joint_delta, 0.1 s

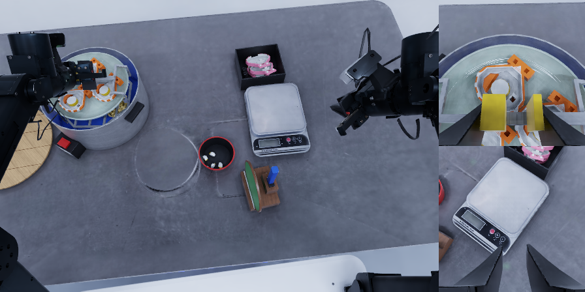R joints -8 89 86 -61 -24 -39, 368 -286 209, 45 34 -82, 60 -80 -1, 21. L joints -5 110 97 -32 1 -1, 538 271 169, 69 -5 -72, -5 -100 1, 41. Camera 60 -22 763, 40 -2 -92, -10 -100 -2

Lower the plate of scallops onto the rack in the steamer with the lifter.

R500500500500500500501 L500496458546501502498
